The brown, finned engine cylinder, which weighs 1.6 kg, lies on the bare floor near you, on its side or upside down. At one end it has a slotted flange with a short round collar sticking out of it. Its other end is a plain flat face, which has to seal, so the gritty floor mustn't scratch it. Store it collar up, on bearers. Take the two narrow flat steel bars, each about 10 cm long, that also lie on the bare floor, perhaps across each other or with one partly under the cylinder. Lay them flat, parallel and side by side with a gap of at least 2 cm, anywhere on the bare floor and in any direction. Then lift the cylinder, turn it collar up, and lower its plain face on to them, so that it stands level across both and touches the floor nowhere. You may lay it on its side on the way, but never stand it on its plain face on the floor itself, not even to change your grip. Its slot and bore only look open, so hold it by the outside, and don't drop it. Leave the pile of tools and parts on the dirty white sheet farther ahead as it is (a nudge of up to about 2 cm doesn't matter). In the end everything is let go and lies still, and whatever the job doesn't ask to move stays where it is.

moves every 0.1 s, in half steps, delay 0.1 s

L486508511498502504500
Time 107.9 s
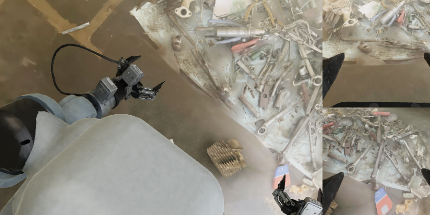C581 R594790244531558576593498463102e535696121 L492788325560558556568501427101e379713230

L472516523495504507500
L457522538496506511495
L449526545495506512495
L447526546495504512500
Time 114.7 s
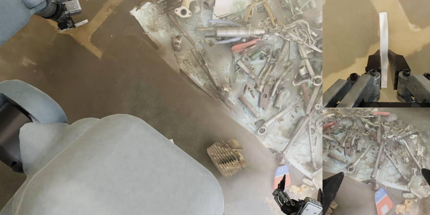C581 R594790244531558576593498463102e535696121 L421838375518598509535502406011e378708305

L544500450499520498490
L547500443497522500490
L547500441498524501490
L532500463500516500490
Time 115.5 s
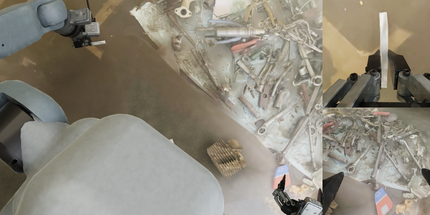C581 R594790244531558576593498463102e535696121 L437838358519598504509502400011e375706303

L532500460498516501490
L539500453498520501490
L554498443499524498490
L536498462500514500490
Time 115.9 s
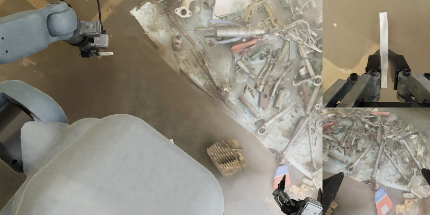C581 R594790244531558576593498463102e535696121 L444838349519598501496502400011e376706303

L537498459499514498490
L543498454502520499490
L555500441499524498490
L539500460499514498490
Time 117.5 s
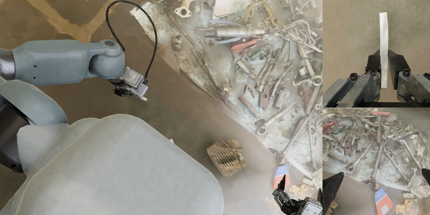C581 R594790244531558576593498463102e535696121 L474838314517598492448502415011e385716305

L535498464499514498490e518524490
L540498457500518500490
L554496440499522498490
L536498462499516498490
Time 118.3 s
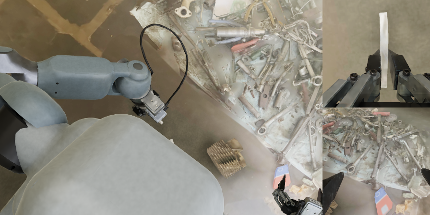C581 R594790244531558576593498463102e535696121 L489837296514598488428502431011e396727304

L532498466499514498490
L539500460501520502490
L554498440500524500490
L532500463499516498490e529526481
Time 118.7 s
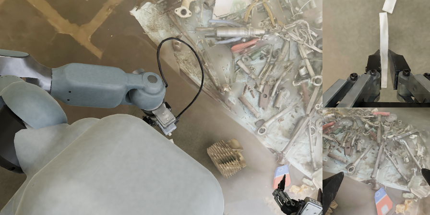C581 R594790244531558576593498463102e535696121 L497837287513598486420502440011e403732303

L529500469500514500490e526526476
L535502458501516502490
L548498442497522500490
L530500465500516500490
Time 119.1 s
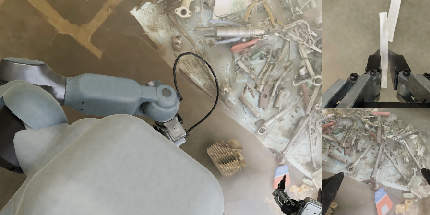C581 R594790244531558576593498463102e535696121 L505837278511598484413502451011e411737300

L526502478502512499490
L522502474500512500490e528516487
L524500475500510500490e528516484
L519500479498508501490
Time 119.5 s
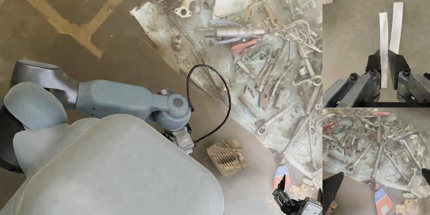C581 R594790244531558576593498463102e535696121 L510836272510598483409502459011e417740299

L513500484498508501490
L514500489500506500490
L511500491503506500490
L510500490503506500490
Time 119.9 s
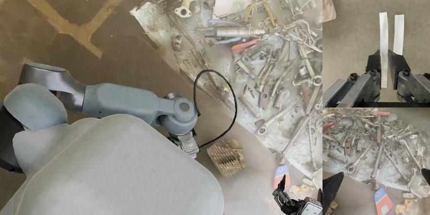C581 R594790244531558576593498463102e535696121 L513836269509598482407502463011e421741298

L511500488500506500490
L510502490
L506502495
hold
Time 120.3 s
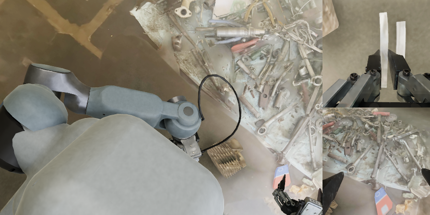C581 R594790244531558576593498463102e535696121 L515836267508598482406502466011e423742297

hold
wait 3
L504512505
L509524511500496500490
L510536512500492500490
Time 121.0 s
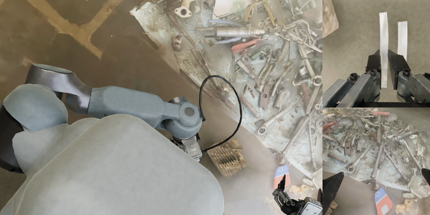C581 R594790244531558576593498463102e535696121 L516838267508598482406502466011e424742297

L510544515500492500490
L501538507
L496528501
L499514498498500501514
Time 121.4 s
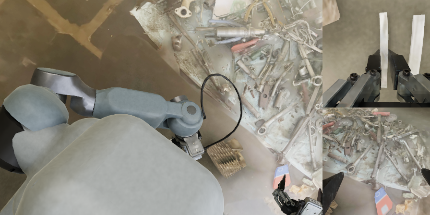C581 R594790244531558576593498463102e535696121 L517845270509598483407502462011e426744295

L499504498498500501505
L499500498500500500511
L497500500500498500506
L498492501500500500505
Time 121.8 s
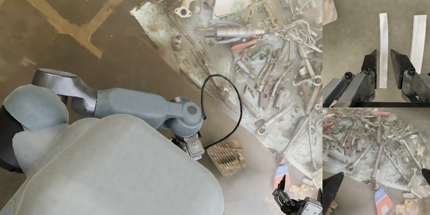C581 R594790244531558576593498463102e535696121 L517846269509598483407502462020e427744295

L497482503
L496458508500500500534
L497436513500498497534
L501424514500500497540e480488517
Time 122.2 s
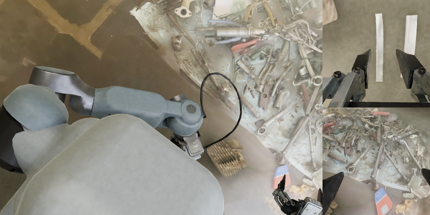C581 R594790244531558576593498463102e535696121 L516841270508598483407501462043e425743297

L500422513500500497540
L508452509500500497539
L505484506500500497524
L503498503500500500509
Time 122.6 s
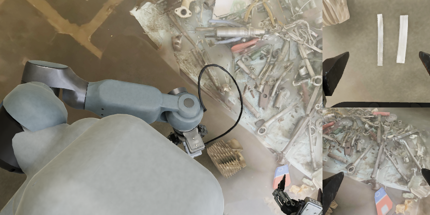C581 R594790244531558576593498463102e535696121 L516829271509598483407502462095e423741299

hold
hold
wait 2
R490506500497494500500 L499490508
R478512502497486500500 L496480517
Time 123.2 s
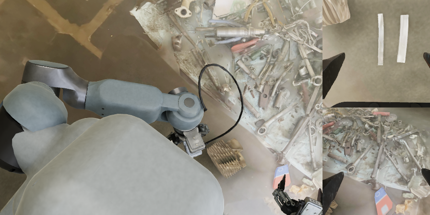C581 R594790244531558576593498463102e536696121 L516829272508598482407501462100e423741300

R463524502494478499500 L495462535
R454534501492472499500 L493450548
R467524501494480502500 L498460538
R470520501496480501500 L497460537e492476540
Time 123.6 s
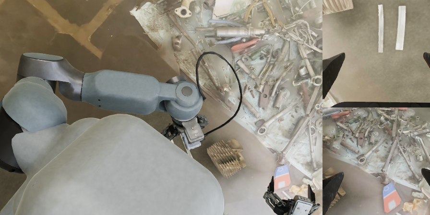C581 R586794244519561577598497478102e541695121 L515822278508598482407501462100e421738304

R460526505494474499500 L492452538e490468550
R468524503494478499500 L496460542
R464524504493476501500 L500480516
R453530505492470499500 L498496501
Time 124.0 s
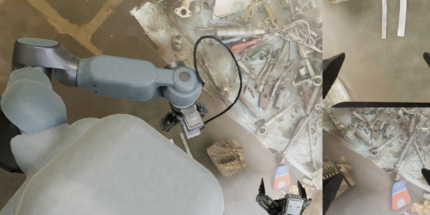C581 R579799245506564577600497495102e548694123 L514814284509598483407501462100e419734311

R447534505492466499500 Le499486521
R446536503493466501500 Le500484526
R448534506492466499500 L497500505
R448534506490466500500
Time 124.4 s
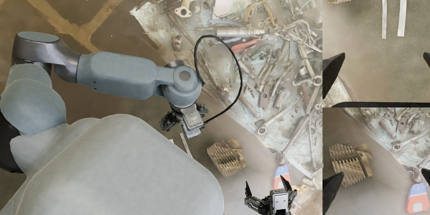C581 R568806245488568572598497519102e556695126 L514814285509598482407502462100e420732314

R471520506496482501500
R477518503497484500500
R467522501494478499500 Le501486517
R470520504494478499500 Le502486522
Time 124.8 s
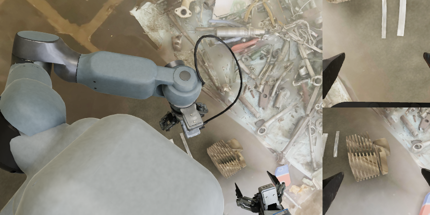C581 R561811246476571566593498536102e562698130 L514814284509598482407501462100e420732315

R485512504497488500500 L498500504
R488510502497492500500
R484512500497490500500
R483512501497490500500
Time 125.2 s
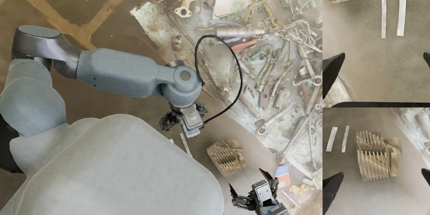C581 R557813246470573561589499545102e564701133 L514814285509598482407501462100e420730317

R488510502497492500500
R487508503497492500500 Le504490515
R488508502497492500500 Le504488517
R486508501498492501500
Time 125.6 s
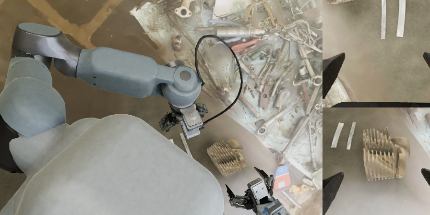C581 R554815246467574558586499551102e565703134 L514814284509598482407501462100e420729318

R490508500500494500500
R496504501
hold
hold
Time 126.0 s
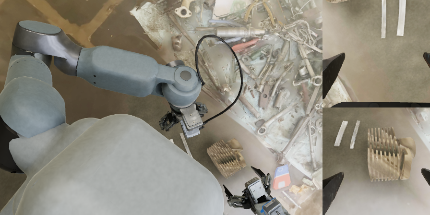C581 R553816246465575556585500553102e566704136 L513814285509598483407501462100e421729319

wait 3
R502506512
R506514523498498501500
R504528533
R502540537499498498500
R493544529
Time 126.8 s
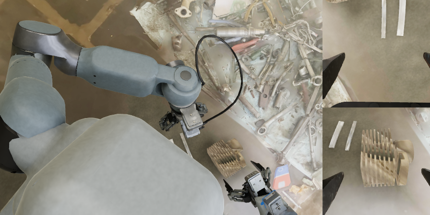C581 R553820251464575556584500555102e565710139 L513814285509598483407502462100e421729319

R494538524
R491532515
R495518509
R496516508
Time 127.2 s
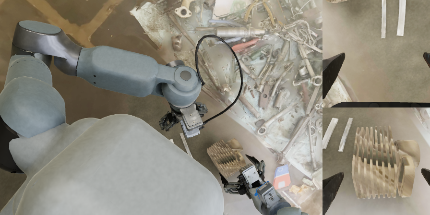C581 R551827255463575555583500555102e562718144 L513814285509598483407501462100e421729319

R496516508
R494516508
R498514507
R498514507
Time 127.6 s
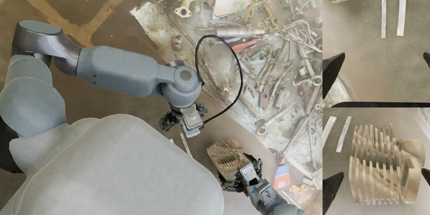C581 R550830257463575555583500555102e561720146 L513814285509598483407502462100e421729319

R498514507
R497512505
R499508506
R500504503502500499460
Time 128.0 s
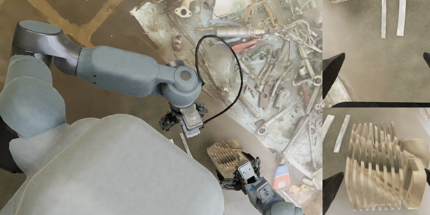C581 R549833258463575555583501555102e561722147 L513814285509598483407502462100e421729319

R501502502502500499460
R502500499500500500466
R500500500500500500478
R500500500500502500478
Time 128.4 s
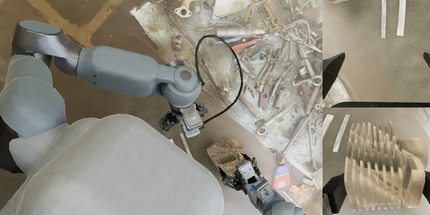C581 R550833258463575555583500556079e561722148 L513814285509598483407502462100e421729319

R500500500500502500478
hold
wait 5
R500490500
R500480500
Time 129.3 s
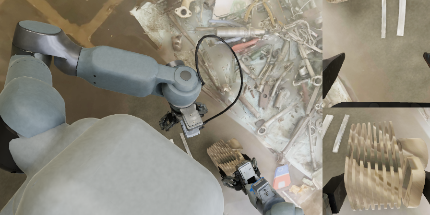C581 R550833258464575555584500555079e561722147 L513814285509598483407502462100e421729319

R500462500
R499444508
R499436521509492498490
R497438528511486494490
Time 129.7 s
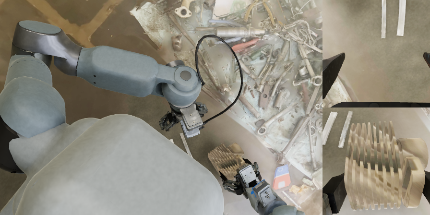C581 R550829255465577553584501555079e562718144 L513814285509598483407502462100e421729319

R499452524511478485490
R499460521510474481490
R499464524512470480490
R500464528513468479490
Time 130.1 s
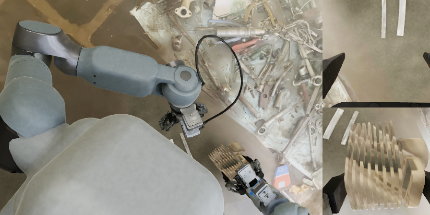C581 R551824255466580550574490566079e566715144 L513814285509598483407502462100e421729319

R500464528513468479490
R499466527512468477490
R499466527512468477490
R496466527512468480490
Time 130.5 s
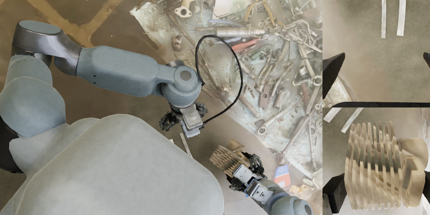C581 R553822256470584546555476580079e571712145 L513814285509598483407502462100e421729319

R498466525512468480490
R499468524512468477490
R499468524512468477490
R498468525512468480490
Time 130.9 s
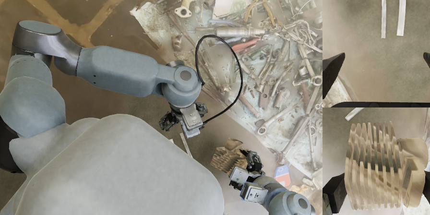C581 R554820256474587543531465589079e574710147 L513814285509598483407502462100e421729319

R498468525512468480490
R500470526512468477490
R499474524512470477490
R498474523511470478490
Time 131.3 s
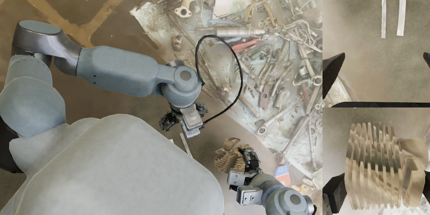C581 R555818258480589541504458591079e577709148 L513814285509598483407502462100e421729319

R498476523511468478490
R500478526511468478490
R502480524511470478490
R501482523512470477490
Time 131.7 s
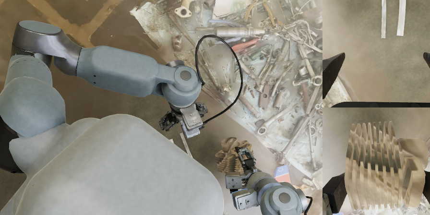C581 R556817259485590541477457587079e579708149 L513814285509598483407502462100e421729319

R501486523512468477490
R498486523511468478490
R499488524511470478490
R500488526511470478490
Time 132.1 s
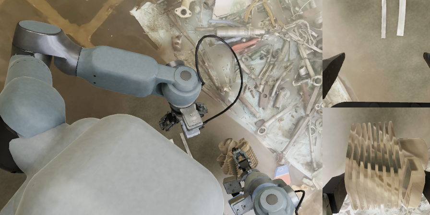C581 R557818259492590542451460577079e580708150 L513814285509598483407502462100e421729319

R502490524511470478490
R500492526511470478490
R502494524511470478490
R504496520511472478490
